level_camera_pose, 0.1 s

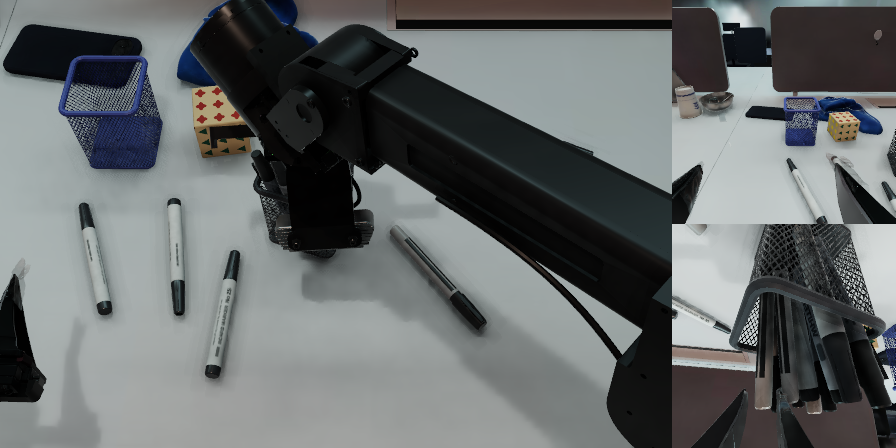R -24 546 449, 4 78 62, -100 6 -1, 22. L -304 528 275, 4 1 100, 100 -1 -4, 88. Camera 687, -2 85 53, 100 2 0
R494637362504578562400506499022 L424632319504501600600499496088

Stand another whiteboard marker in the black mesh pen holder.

R494634361504579561400506499021
